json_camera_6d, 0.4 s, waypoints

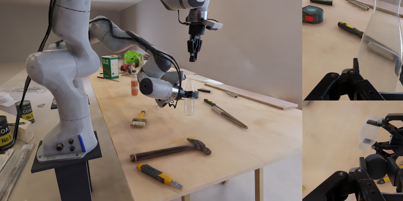R 217 -218 932, -3 93 36, -58 28 -77, 32. L 211 -26 991, 68 9 73, 73 6 -69, 53. Camera 450, 0 -94 -34
{"right": {"position": [0.217, -0.218, 0.932], "rotation": [0.816, 0.229, -0.532, -0.578, 0.275, -0.768], "gripper": 0.032}, "left": {"position": [0.211, -0.026, 0.991], "rotation": [0.105, -0.994, 0.027, 0.725, 0.058, -0.686], "gripper": 0.053}}

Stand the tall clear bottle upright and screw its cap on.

{"right": {"position": [0.197, -0.150, 0.970], "rotation": [0.787, 0.213, -0.580, -0.617, 0.264, -0.741], "gripper": 0.000}, "left": {"position": [0.216, 0.004, 1.014], "rotation": [0.111, -0.965, -0.237, 0.715, 0.244, -0.656], "gripper": 0.012}}
